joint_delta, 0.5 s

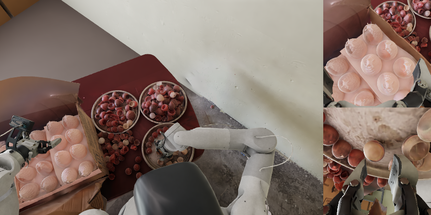R joints -8 -58 -9 -111 148 44 -55, 318 11 39, 0 32 -95, -77 -61 -20, 35. L joints 128 -29 -162 -118 -7 -19 -76, 360 439 342, 75 -30 -58, -39 -92 -2, 126. Camera 43 17 1169, 42 -3 -91, -9 -100 -1

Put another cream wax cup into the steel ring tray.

R525396520565528467475499
